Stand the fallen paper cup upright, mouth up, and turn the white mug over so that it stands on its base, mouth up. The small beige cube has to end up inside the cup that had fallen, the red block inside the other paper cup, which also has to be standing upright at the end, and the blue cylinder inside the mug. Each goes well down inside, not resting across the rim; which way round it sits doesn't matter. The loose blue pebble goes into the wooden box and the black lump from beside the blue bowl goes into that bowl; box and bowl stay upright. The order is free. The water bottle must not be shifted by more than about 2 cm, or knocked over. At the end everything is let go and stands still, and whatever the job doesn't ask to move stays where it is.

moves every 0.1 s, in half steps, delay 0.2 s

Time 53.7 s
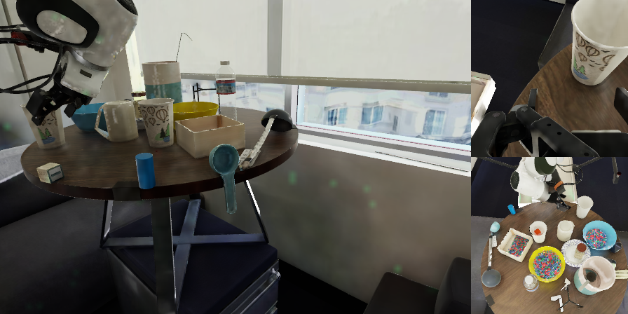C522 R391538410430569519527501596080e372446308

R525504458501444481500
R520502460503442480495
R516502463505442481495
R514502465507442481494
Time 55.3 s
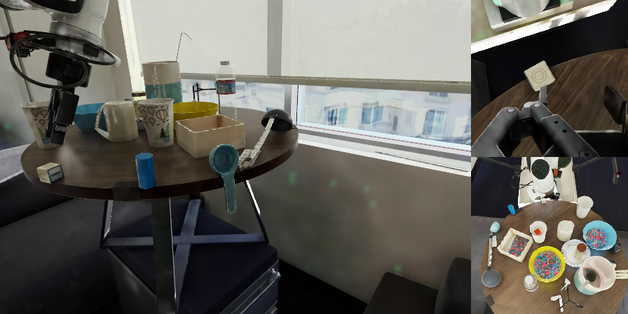C522 R408543383476593472430503571062e369448300

R497514469525448490495
R495512474523454492500
R491510484519466495500
R492510488517470496500
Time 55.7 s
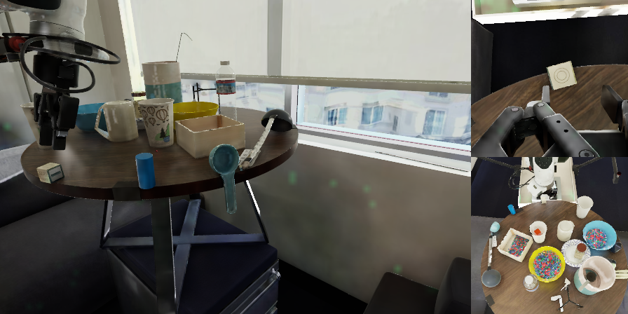C522 R410545378485596475417502556057e366451292

R493510491516470498500
R495512490516470498500
R495512490518468498500
R493512491518470498500
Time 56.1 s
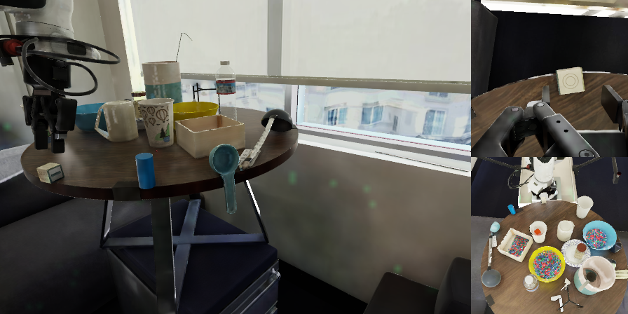C522 R410545376490597477412502547057e364454285

R491510495515476499500
R489506500513482499500
R490506505511486500500
R489504506509488499500
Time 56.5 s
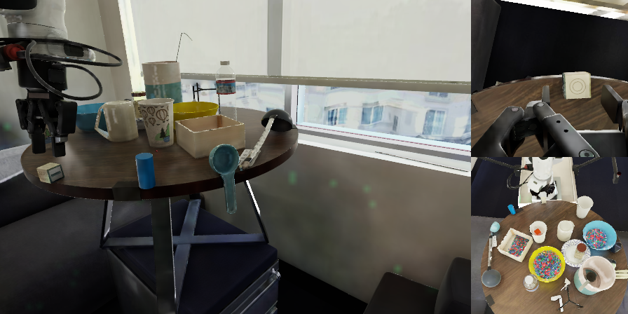C522 R411546374493598481409501541057e363456281

R491506507508488501500
R491504507506488500500
R492504505506492500500
R494502504504494500500
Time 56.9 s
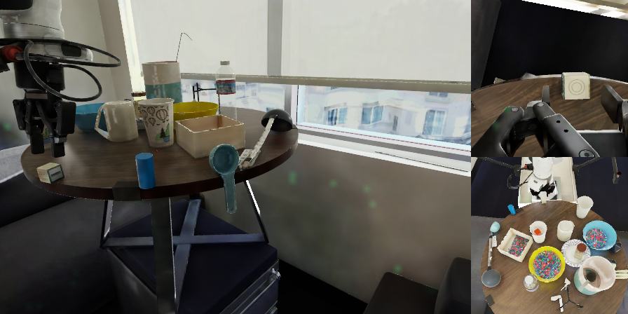C522 R410547374494598482407501538057e362458279

hold
hold
hold
hold
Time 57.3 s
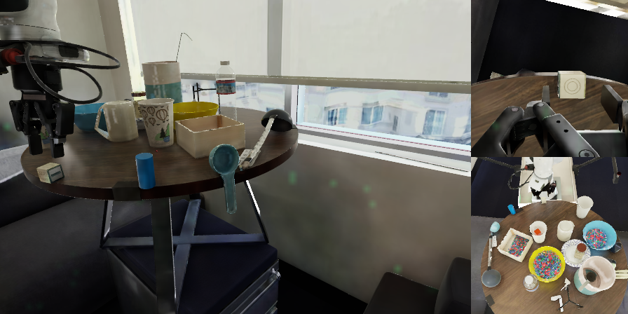C522 R409547375494599484406500535057e362459278

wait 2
R501510498
R499518497
R500524496
R500526496
R501520496
